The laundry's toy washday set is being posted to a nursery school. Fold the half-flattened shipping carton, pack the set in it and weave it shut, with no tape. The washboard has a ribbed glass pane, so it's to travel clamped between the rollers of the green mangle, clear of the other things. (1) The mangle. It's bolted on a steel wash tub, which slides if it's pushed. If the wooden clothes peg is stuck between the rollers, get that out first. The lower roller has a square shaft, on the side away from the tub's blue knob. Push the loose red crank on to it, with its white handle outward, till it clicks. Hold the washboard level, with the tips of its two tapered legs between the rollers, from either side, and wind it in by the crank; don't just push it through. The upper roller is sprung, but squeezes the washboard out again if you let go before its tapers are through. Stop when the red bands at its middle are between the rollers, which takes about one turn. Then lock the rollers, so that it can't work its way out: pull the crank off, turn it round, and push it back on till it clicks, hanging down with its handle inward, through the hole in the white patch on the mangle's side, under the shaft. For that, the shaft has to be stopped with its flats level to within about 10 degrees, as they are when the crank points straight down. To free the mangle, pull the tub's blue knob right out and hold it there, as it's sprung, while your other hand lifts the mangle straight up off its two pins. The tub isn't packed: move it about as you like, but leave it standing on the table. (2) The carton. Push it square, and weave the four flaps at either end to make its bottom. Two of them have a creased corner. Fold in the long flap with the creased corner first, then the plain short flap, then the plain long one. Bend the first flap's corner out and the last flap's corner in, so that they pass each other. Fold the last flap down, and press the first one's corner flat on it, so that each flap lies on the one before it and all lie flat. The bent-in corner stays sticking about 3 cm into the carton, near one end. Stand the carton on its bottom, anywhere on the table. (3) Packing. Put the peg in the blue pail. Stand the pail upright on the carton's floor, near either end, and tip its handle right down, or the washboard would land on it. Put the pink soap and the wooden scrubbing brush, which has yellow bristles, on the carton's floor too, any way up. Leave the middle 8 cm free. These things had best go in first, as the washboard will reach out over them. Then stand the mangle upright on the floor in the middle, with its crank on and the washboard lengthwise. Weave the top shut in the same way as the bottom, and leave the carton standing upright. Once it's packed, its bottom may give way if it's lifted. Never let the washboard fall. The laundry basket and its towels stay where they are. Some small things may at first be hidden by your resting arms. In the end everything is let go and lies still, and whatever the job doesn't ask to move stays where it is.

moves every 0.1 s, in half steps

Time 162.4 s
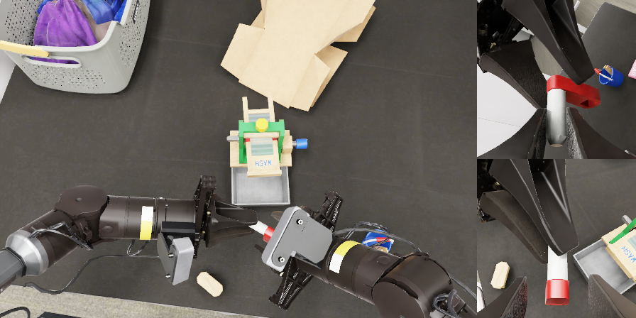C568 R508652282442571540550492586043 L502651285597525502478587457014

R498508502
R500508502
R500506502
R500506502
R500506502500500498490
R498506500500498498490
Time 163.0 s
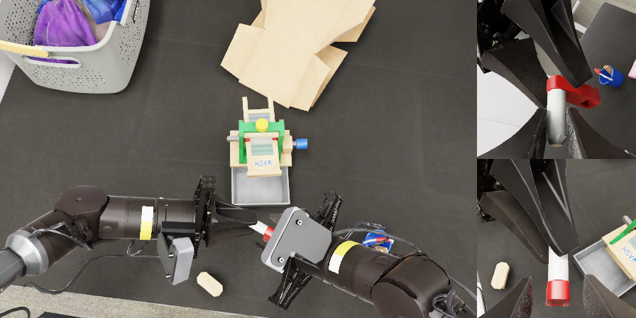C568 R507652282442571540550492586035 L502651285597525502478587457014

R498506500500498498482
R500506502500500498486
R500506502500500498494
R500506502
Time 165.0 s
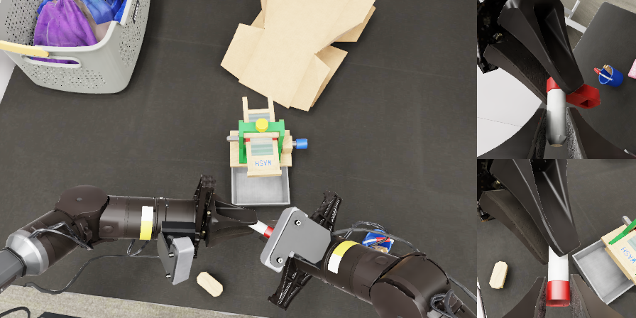C568 R507653282443571540550491586016 L502651285597526502478587456013

hold
L500498498500500500521
L500498498500500500521
L500498498500500500515
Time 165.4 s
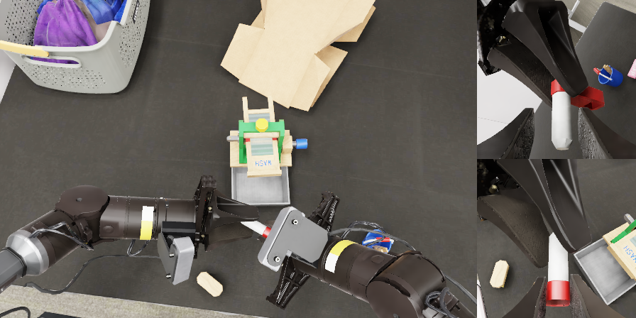C568 R507654282443572539550492586016 L502651285597526502478587456032

R502496500
R502494500
R502496500
R502496500
R502496500 L496498503
R502496500 L494500503
R502496500 L461500522
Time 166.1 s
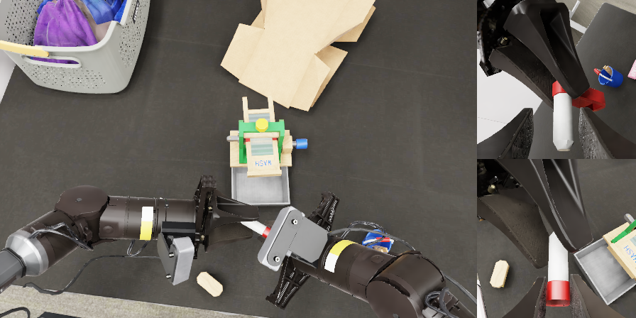C568 R507654282443572539550492586016 L502651285597525502478587456033

R502496500 L431502539
R490494512491520520490 L428496531487486496513
R479492521481542537490 L443492513473472494513
R468490531472560557490 L462490500452456487506
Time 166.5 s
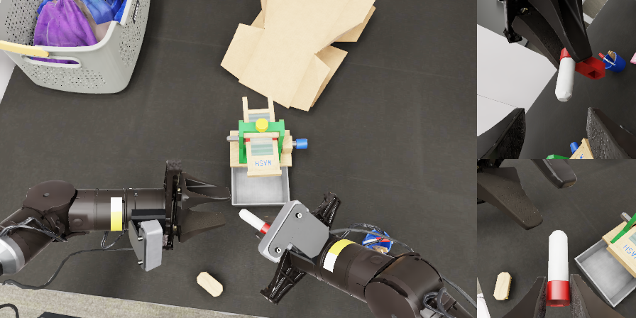C568 R505653284441568543561502579016 L492649290597523510485584447045

R463490534468568568490 L470488501434444482500
R465488534463568572490 L474488504423438475500
R466488531461566577490 L475488506419440472500
R470486529459562579490 L475490506416444468500
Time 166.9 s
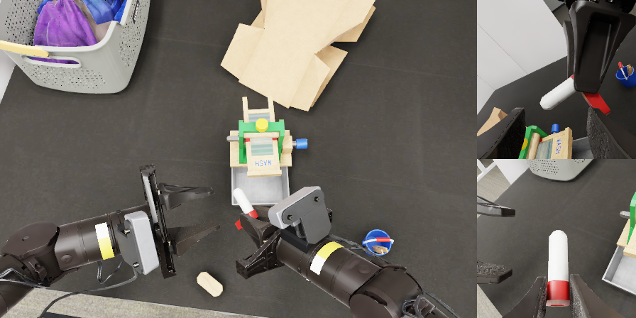C568 R500652288437555554577537552016 L488646289593519531513561421045

R474484526458558583490 L474490504416448464500
R477482524458552585490 L476490502413452461500
R483480521459550587490 L478492501413456459500
R486478516459544589490 L480492499410460457500
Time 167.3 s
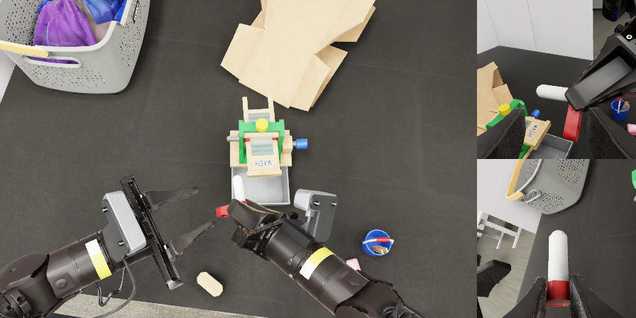C568 R496648291434536565555583510016 L484643289586518549548506413045

R488476512459538591490 L479492497410462457500
R491474505461530591490 L481490497412464457500
R494472503462528593490 L483484496417466458500
R498470498462522593490 L487482496416468456500
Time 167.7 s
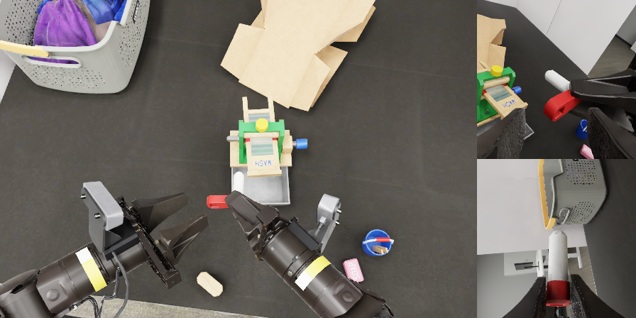C568 R494644292433517572507598482016 L481641288580524556559453435045

R501470496464518595490 L491482493414470456500
R502480498475512564490 L493482493412470457500
R502490500487506534490 L495482491413470459500
R502498502496504511490 L497482490411468459500
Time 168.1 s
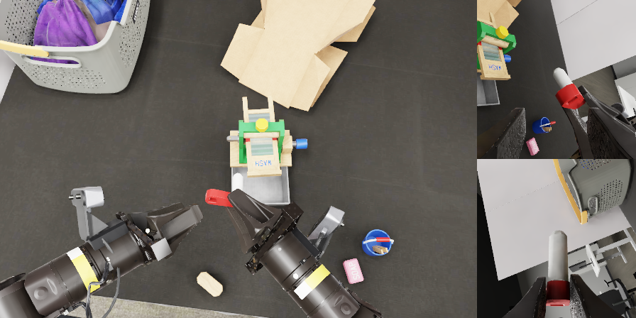C568 R494640291434504575473592471016 L480638286576532556550416480045

R500504502 L498482490409468459500
R500506502 L498476488422472463500
R500504502 L498472486437478469500
R500504502 L499482492463488481500
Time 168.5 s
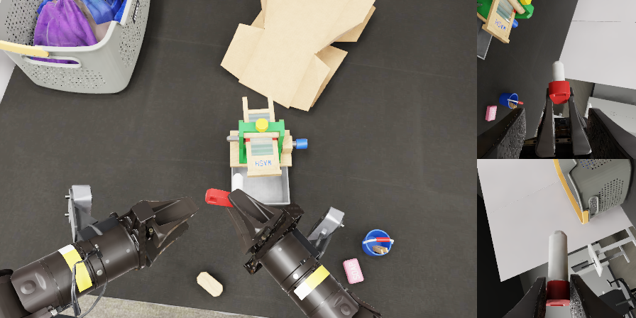C568 R494640291435504575471591470016 L480634284575540552531408526045

R500506502 L499490496485496492500
R500506502
R500504502 L499496504
R500504502 L497496507507500503500
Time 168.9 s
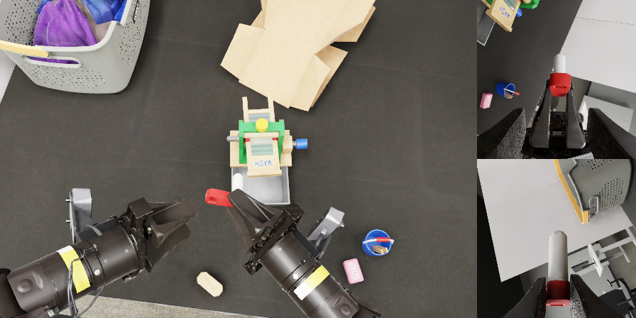C568 R494640291435504575471591470016 L481634283576541550528409532045

R500506502 L497496507507500503500
R500506502 L499496506507500503500
R500506502 L499496504
R500506502 L497494507505500503500
R500506502 L497494507507500503500
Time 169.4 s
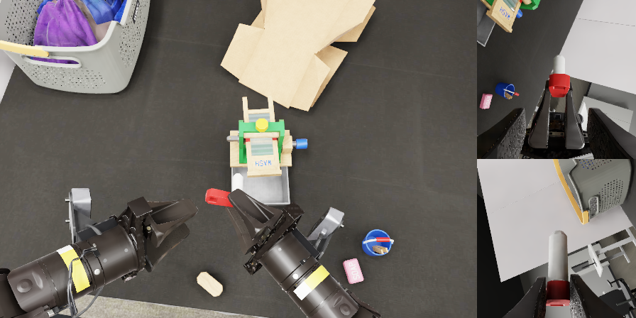C568 R494640291435504576471591470016 L480634283576541550528410532045

R500504502 L499496504507500503500
L499496504507500503500
L499496506507500503500
L499496504507502503500
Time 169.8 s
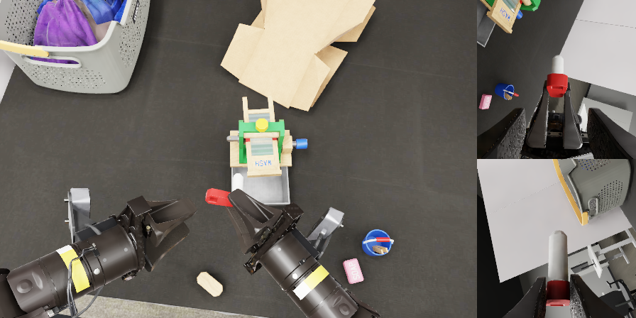C568 R494640291435504576471591470016 L480634283576541551527410533045

L499496504507502503500
L499496504507502503500
L499496504507500503500
L499496504507500503500
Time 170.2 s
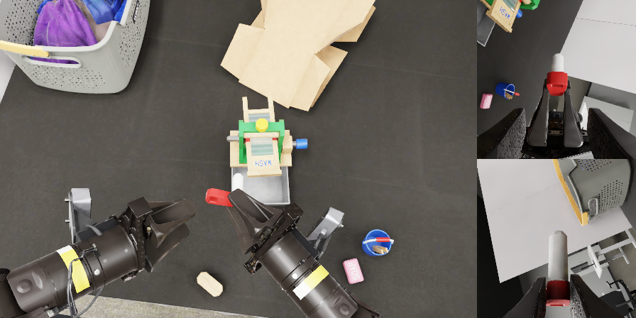C568 R494640291435504576472591470016 L480634283576541550528410532045

L499496506506500501500
L499496506507502503500
L499496504507502503500
L499496504507502503500
